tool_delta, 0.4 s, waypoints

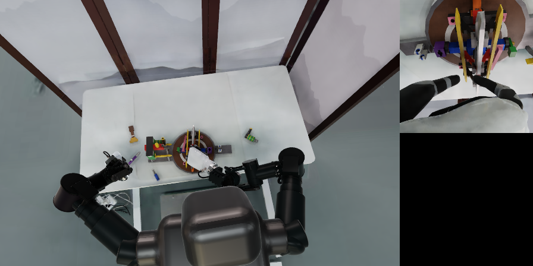R -34 1101 318, 5 85 52, -100 0 9, 17, tips -29 134 182, -35 168 191, -34 130 137, -57 133 135, -75 133 133. L -380 1195 306, 42 90 8, -63 23 75, 25, tips 47 129 181, 54 170 189, 48 129 136, 70 130 131, 89 132 128. Camera 1244, -1 93 36, 100 2 0

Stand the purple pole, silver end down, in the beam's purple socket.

R500500500500500500505t500500500i500500500 L500502505499499498504t500500500i500499500r500500500
